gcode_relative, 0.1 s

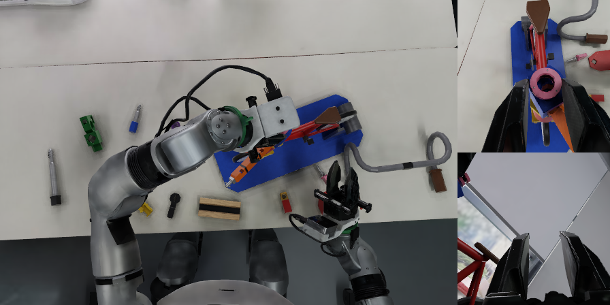R 249 -195 200, 72 15 67, -44 -65 62, 23. L 316 -82 217, 20 -65 -73, -96 -29 0, 23. Camera 176 -7 862, 15 2 -99, 3 -100 -1

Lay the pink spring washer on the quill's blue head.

T1 G91 G1 X0.0 Y0.0 Z0.0 A0.0 B0.0 C0.0 S23.9
T2 G91 G1 X-0.4 Y0.0 Z0.0 A0.4 B0.0 C-0.1 S0.0
